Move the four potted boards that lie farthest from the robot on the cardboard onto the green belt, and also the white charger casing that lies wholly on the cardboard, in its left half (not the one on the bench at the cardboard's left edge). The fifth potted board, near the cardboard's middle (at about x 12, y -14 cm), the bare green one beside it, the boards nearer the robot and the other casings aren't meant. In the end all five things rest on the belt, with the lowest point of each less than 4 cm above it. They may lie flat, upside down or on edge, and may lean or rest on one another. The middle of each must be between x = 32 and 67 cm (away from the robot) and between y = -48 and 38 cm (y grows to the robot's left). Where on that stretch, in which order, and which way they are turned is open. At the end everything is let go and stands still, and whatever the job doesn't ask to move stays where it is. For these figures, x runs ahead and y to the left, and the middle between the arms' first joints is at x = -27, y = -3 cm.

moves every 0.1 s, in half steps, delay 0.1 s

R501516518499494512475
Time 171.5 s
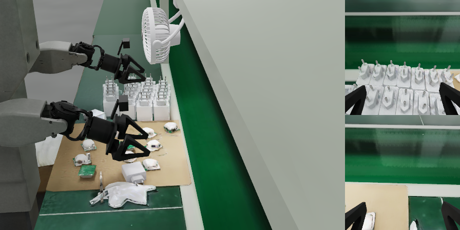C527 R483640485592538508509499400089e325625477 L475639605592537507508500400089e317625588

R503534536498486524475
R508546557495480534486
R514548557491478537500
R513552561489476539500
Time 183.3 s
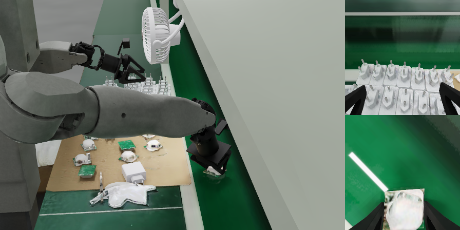C527 R529669499527591531576500435049e433585418 L475639605592537507508500400089e317625588

R496508494500500500514e510482495
R496506494
R496506496
R498504496
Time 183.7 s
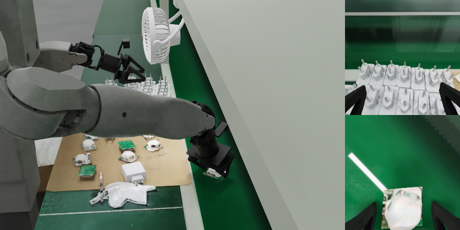C527 R529669498528591532577499436065e433583416 L475639605592537507508500400089e317625588

R498504496
R498504496
R498504496
R498504496
R498504496
R498504498
R498504498
R498502496
R498504496
R498482500515500487500
R498462502532500472500
R482456501540496469500
R472462496536492473500
R457476517521470486500
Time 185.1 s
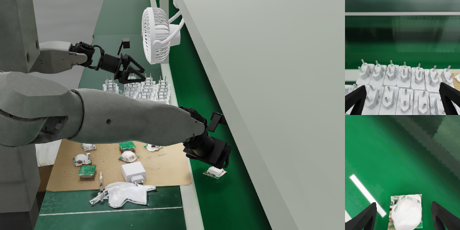C527 R529662500542575551578499437065e427582410 L475639605592537507508500400089e317625588

R441486538506452496500
R448484550500446498500
R458476555502446496500
R458480553502446496500
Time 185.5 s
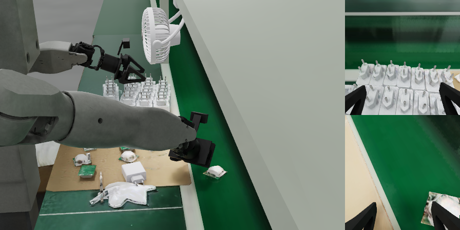C527 R516662506524572566594501465065e425580407 L475639605592537507508500400089e317625588

R452488553502444498500e524506524
R450494550502444498500e524512528
R448498552502446498500
R442500554500446500500
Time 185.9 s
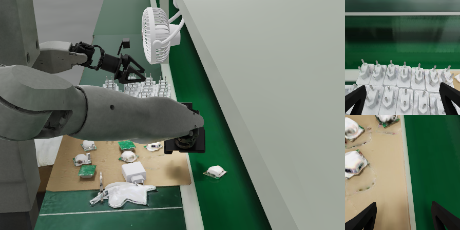C527 R505660515497571571600500504065e430580411 L475639605592537507508500400089e317625588

R446496554500446498500
R454488555502446498500
R454488555502444498500
R454492555502446498500
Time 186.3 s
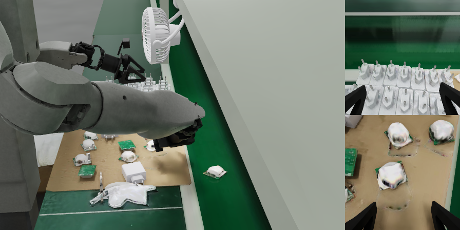C527 R492661524470571564591501542065e437581418 L475639605592537507508500400089e317625588

R450494554502448498500e532518555
R473494534502470498500e518516533
R493496518502490498500
hold
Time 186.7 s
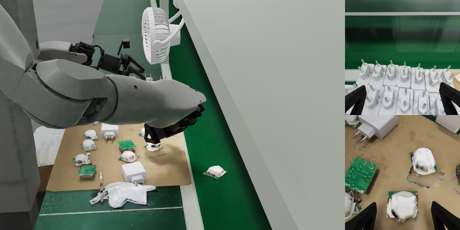C527 R485659533454571554575499566065e443583426 L475639605592537507508500400089e317625588

R502500496
hold
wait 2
R498516498
R494534498
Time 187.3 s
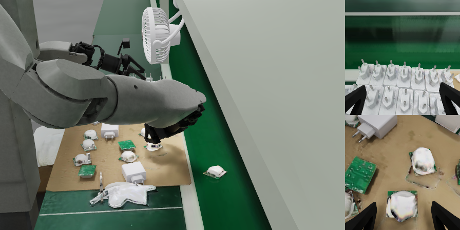C527 R485660532454571554576499565065e443583426 L475639605592537507508500400089e317625588

R492542499
R487542507
R489530511
R493518510
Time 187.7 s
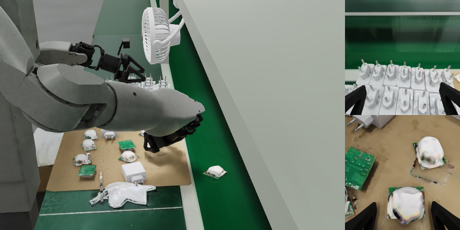C527 R484667532454571554576499565065e442586428 L475639605592537507508500400089e317625588

R498510506500500500494
R500510504500500500494
R500508502500500500488
R502508504500502500488
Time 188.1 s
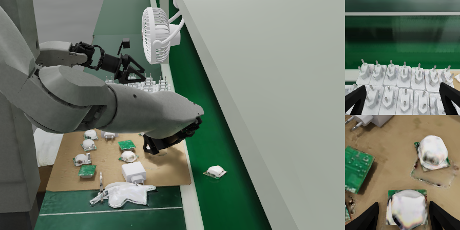C527 R483668532453570554575500566058e442587429 L475639605592537507508500400089e317625588

R502508504500502498488
R502510502500502498488
R502508502500502498488
R502508504500502498488
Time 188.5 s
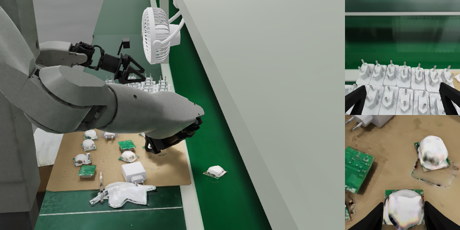C527 R483668532453570554575500566048e442587429 L475639605592537507508500400089e317625588

R504498504500502498494
R504486504500502498494
R506468504500502498494
R506452502500500498504
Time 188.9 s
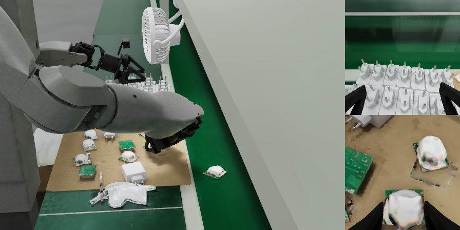C527 R483668533454570554576500565048e442586429 L475639605592537507508500400089e317625588

R508452499
R512458499e499492490
R508476501e496500496
R500492500
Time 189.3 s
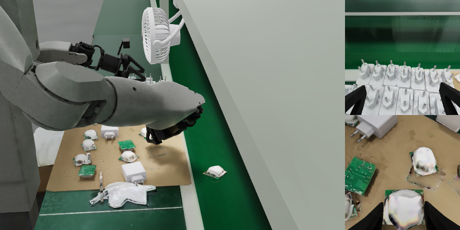C527 R485660533455571555576498565048e442584427 L475639605592537507508500400089e317625588

R492506499
R492506499
hold
hold
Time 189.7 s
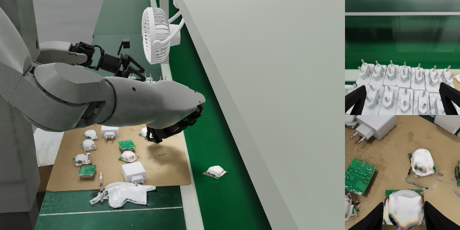C527 R485660533455570555576499565048e442585426 L475639605592537507508500400089e317625588

hold
R529498490500506500500
R560498478500512500500
R597500463500524500500
R619496459500530500500
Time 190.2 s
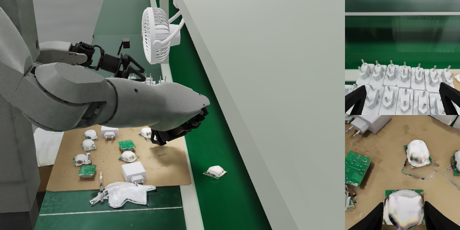C527 R491661530457571556579500561048e442585427 L475639605592537507508500400089e317625588

R630494458502534500500
R629496460502536498500e512510527
R611512466502530498500e513518537
R594532471500524500500
